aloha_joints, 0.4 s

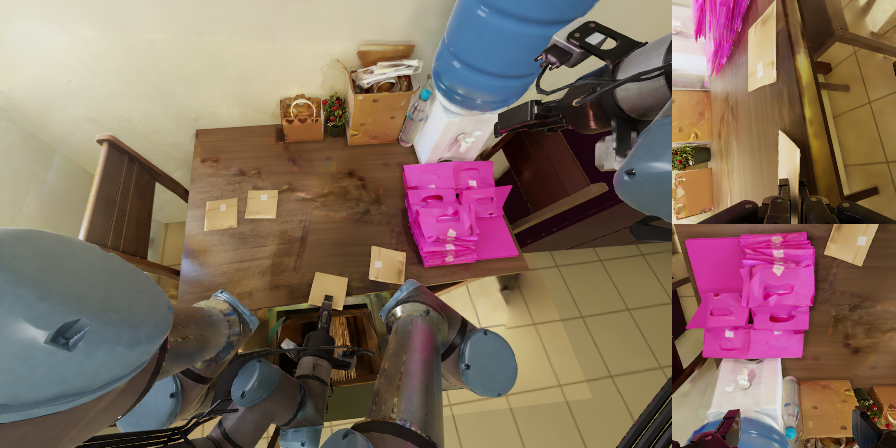R joints 46 -127 110 -95 -71 -40, 372 -367 443, 49 -2 -87, 0 100 -2, 88. L joints -42 -83 157 -126 -39 -224, 162 -18 32, 84 -23 -50, -48 13 -87, 8. Camera 71 -7 769, 40 -7 -91, -9 -100 3
[-0.737, -1.452, 2.742, -2.207, -0.679, -3.913, 0.09, 0.794, -2.224, 1.920, -1.656, -1.238, -0.701, 1.00]

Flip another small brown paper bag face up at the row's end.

[-0.681, -1.591, 2.723, -2.106, -0.647, -3.841, 0.00, 0.794, -2.224, 1.920, -1.656, -1.238, -0.701, 1.00]
